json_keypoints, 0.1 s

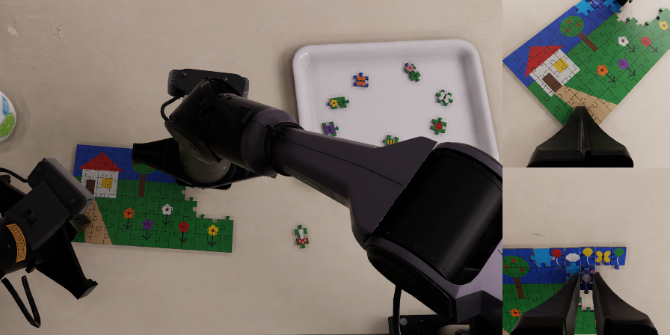R 216 -11 22, 1 -1 -100, -6 -100 1, 13. L 150 136 15, 33 -41 -85, -74 -67 3, 0. Camera -6 4 836, 28 -9 -96, 2 -100 9
{"right": {"points": [215.2, -10.1, 142.1, 217.3, 5.6, 22.0, 215.2, -27.5, 22.3]}, "left": {"points": [109.9, 185.2, 117.3, 142.5, 129.5, 15.6, 157.3, 143.0, 14.9]}}

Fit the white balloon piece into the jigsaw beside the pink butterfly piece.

{"right": {"points": [218.5, -15.3, 143.3, 218.6, -2.6, 23.3, 218.0, -29.1, 23.4]}, "left": {"points": [106.9, 189.0, 113.9, 137.3, 136.2, 10.0, 152.0, 149.6, 9.4]}}
